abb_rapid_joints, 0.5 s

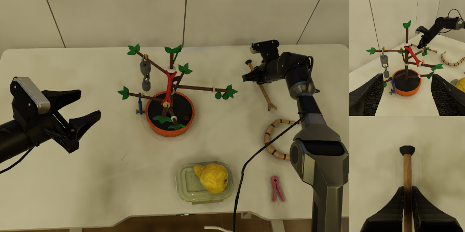R joints 0 150 -136 11 52 -24, 622 -276 44, 49 15 -86, 29 -96 -1, 9. L joints 1 67 -50 -79 47 91, 327 162 319, 66 -69 -31, -72 -69 1, 60. Camera -2 0 855, 50 -2 -86, 1 -100 3
T_ROB_R: MoveAbsJ [-0.1,150.0,-136.0,11.0,51.8,-24.2], vmax, fine, tool0;
T_ROB_R: g_MoveTo 9.3;
T_ROB_L: MoveAbsJ [1.5,66.7,-49.9,-79.2,46.8,91.0], vmax, fine, tool0;
T_ROB_L: g_MoveTo 59.6;

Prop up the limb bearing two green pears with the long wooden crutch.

T_ROB_R: MoveAbsJ [3.5,146.3,-132.1,-8.8,55.9,24.4], vmax, fine, tool0;
T_ROB_R: g_MoveTo 0.0;
T_ROB_L: g_MoveTo 59.9;
